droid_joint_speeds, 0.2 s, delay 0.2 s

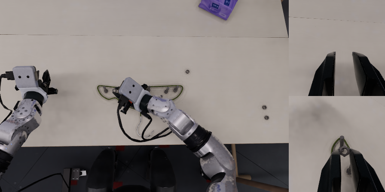R joints -53 -21 51 9 42 31 17, 322 104 77, 29 83 -48, 94 -34 -2, 12. L joints -6 74 -17 -6 -84 11 26, 339 334 93, 85 21 -48, 24 -97 0, 22. Camera 151 24 719, 26 -1 -97, 15 -99 5

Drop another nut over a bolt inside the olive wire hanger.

[-0.03, 0.13, 0.03, 0.21, -0.06, -0.10, 0.03, 1.00, 0.00, 0.00, 0.00, 0.00, 0.00, 0.00, 0.00, 0.73]
